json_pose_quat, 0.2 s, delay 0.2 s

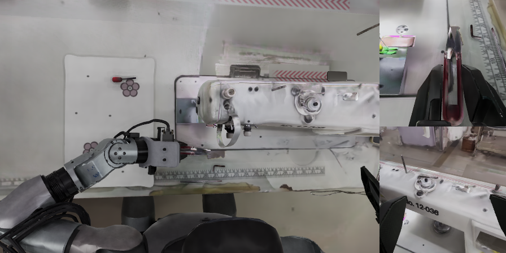R 170 -272 308, 87 41 -28, 41 -91 -3, 82. L 158 20 41, 1 -87 -50, -100 -1 0, 18. Camera 207 118 752, 1 -15 -99, 5 -99 15
{"right": {"position": [0.170, -0.272, 0.308], "rotation": [0.138, -0.784, -0.162, -0.583], "gripper": 0.082}, "left": {"position": [0.158, 0.020, 0.041], "rotation": [0.353, 0.615, -0.609, 0.355], "gripper": 0.018}}

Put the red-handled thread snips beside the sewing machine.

{"left": {"position": [0.152, -0.002, 0.020], "rotation": [0.344, 0.621, -0.615, 0.344], "gripper": 0.000}}
